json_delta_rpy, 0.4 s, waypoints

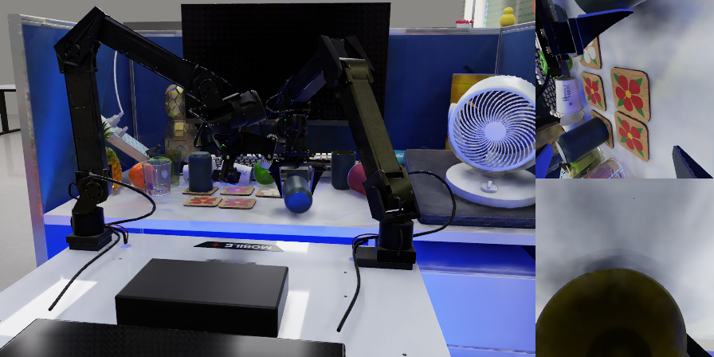R 284 -92 45, -30 -5 -95, 17 -98 0, 68. L 211 39 127, 71 -5 -70, -69 9 -72, 86. Camera -877 -197 362, 96 15 -23, 15 -99 0

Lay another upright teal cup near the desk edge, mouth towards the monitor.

{"right": {"position": {"x": -6.4, "y": -2.4, "z": -12.9}, "rotation": {"roll": -0.8, "pitch": 1.9, "yaw": -0.1}, "grip": 0.66}, "left": {"position": {"x": -12.6, "y": -33.0, "z": -12.0}, "rotation": {"roll": 11.7, "pitch": 3.0, "yaw": -10.1}, "grip": 1.00}}
